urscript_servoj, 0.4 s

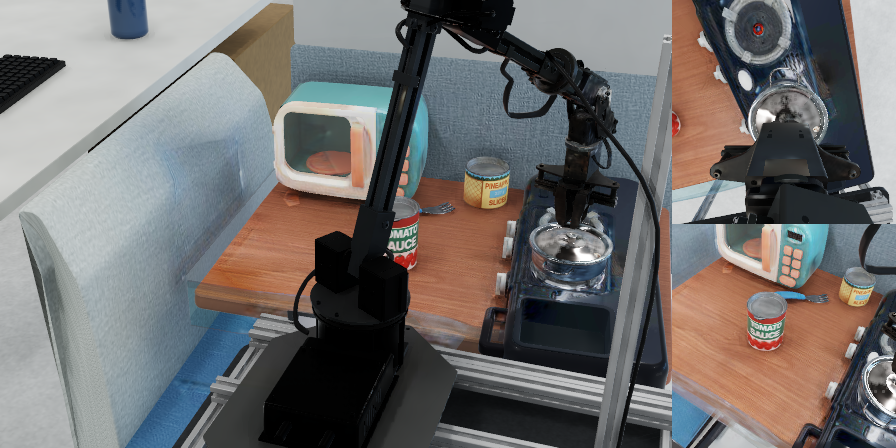R joints -31 17 13 2 58 -19, 294 -175 120, 2 -1 -100, -24 -97 0, 6. Camera -763 -232 673, 83 28 -49, 32 -95 0
servoj([-0.5487, 0.2902, 0.2263, 0.0374, 1.0135, -0.3313])
rq_move(227)

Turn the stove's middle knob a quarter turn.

servoj([-0.2772, 0.2618, 0.2998, -0.2686, 0.8356, 0.5744])
rq_move(229)
